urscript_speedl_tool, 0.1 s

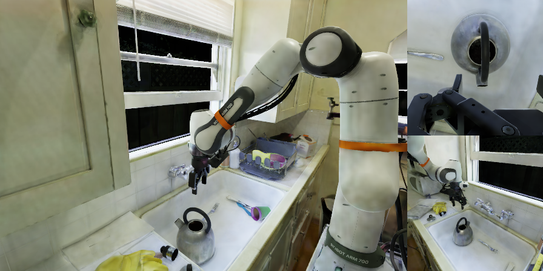R -7 461 760, 0 100 1, -43 1 -90, 88. Camera 621, 1 28 96, 100 -2 0

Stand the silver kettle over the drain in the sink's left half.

speedl(in_tool([0.000, 0.000, 0.000, 0.00, 0.00, 0.00]), a=5)
rq_move(1)
